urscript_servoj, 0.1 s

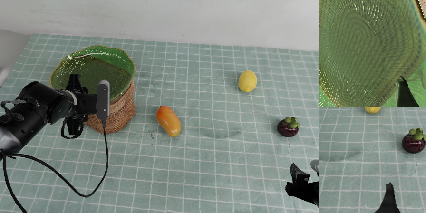R joints -23 33 -26 34 39 -42, 218 -309 194, 82 2 -57, 2 -100 1, 56. L joints -17 77 -63 14 48 62, 343 240 194, 55 4 -83, -83 -7 -55, 34. Camera -14 3 739, 56 6 -82, 10 -99 0
servoj([-0.3947, 0.5845, -0.4567, 0.5865, 0.6725, -0.7255]) # right
rq_move(111) # right
servoj([-0.2961, 1.3393, -1.0915, 0.2461, 0.8366, 1.0905]) # left
rq_move(168) # left

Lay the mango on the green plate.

rq_move(109) # right
servoj([-0.3061, 1.3162, -1.1056, 0.2448, 0.8750, 1.0921]) # left
rq_move(165) # left
